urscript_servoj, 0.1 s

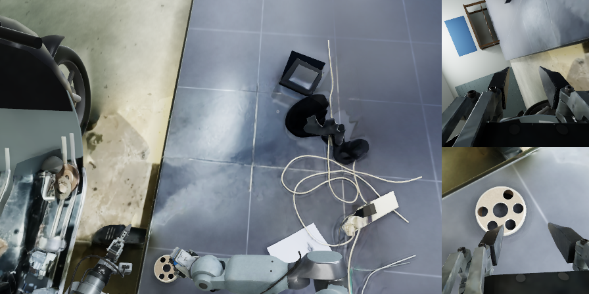R joints -27 72 -65 93 66 -38 34, 293 143 275, 25 39 -88, 84 -53 0, 59. L joints 114 -29 -28 -109 59 9 -26, 369 298 476, 90 -36 -26, -14 33 -93, 37. Camera 79 -36 1670, 45 1 -89, -1 -100 -2
servoj([-0.4648, 1.2564, -1.1372, 1.6170, 1.1562, -0.6649, 0.5967]) # right
rq_move(106) # right
servoj([1.9919, -0.5122, -0.4809, -1.8978, 1.0383, 0.1538, -0.4486]) # left
rq_move(162) # left

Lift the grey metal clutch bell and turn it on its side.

servoj([-0.3974, 1.2916, -1.2205, 1.5871, 1.2338, -0.6135, 0.6196]) # right
rq_move(110) # right
servoj([2.0042, -0.4980, -0.4907, -1.8941, 1.0559, 0.1604, -0.4579]) # left
rq_move(165) # left
